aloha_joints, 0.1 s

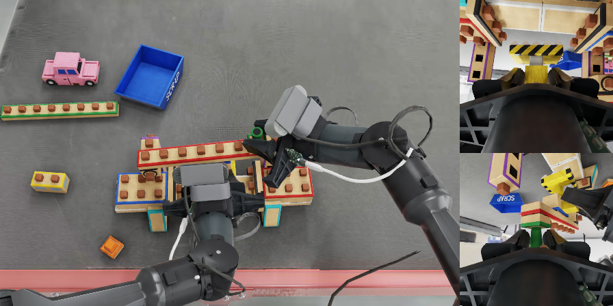R joints 10 81 -65 53 46 -76, 346 -84 226, 44 69 -57, -86 51 -4, 17. L joints -65 99 -68 67 57 -108, 308 -12 143, 84 -3 -54, -3 100 -9, 31. Camera -6 -4 840, 46 -5 -88, -4 -100 3
[-1.126, 1.731, -1.190, 1.167, 0.994, -1.885, 0.36, 0.179, 1.407, -1.141, 0.932, 0.810, -1.332, 0.20]

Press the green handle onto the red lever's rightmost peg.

[-1.129, 1.726, -1.200, 1.202, 1.022, -1.889, 0.00, 0.131, 1.474, -1.184, 1.020, 0.984, -1.464, 0.17]
